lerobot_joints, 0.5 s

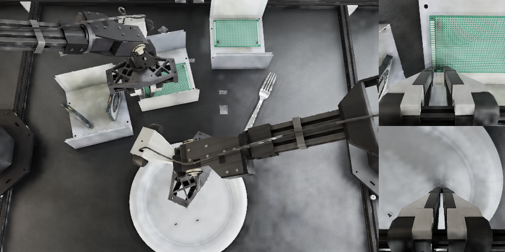R joints 6 31 0 -1 61 30, -47 -4 15, 1 -3 -100, 92 -40 2, 3. L joints 25 20 19 -6 54 -73, 152 106 18, -9 -1 -100, 21 -98 -1, 13. Camera -161 11 788, 29 -1 -96, 0 -100 1
{"right_j1.pos": 5.9, "right_j2.pos": 30.9, "right_j3.pos": -0.3, "right_j4.pos": -1.0, "right_j5.pos": 60.9, "right_j6.pos": 30.2, "right_grip.pos": 5, "left_j1.pos": 25.2, "left_j2.pos": 20.4, "left_j3.pos": 18.7, "left_j4.pos": -5.8, "left_j5.pos": 53.8, "left_j6.pos": -73.0, "left_grip.pos": 20}

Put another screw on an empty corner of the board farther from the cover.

{"right_j1.pos": 3.6, "right_j2.pos": 20.6, "right_j3.pos": 8.0, "right_j4.pos": -1.8, "right_j5.pos": 60.9, "right_j6.pos": 30.5, "right_grip.pos": 0, "left_j1.pos": 25.3, "left_j2.pos": 17.1, "left_j3.pos": 17.1, "left_j4.pos": -5.5, "left_j5.pos": 58.3, "left_j6.pos": -73.4, "left_grip.pos": 31}
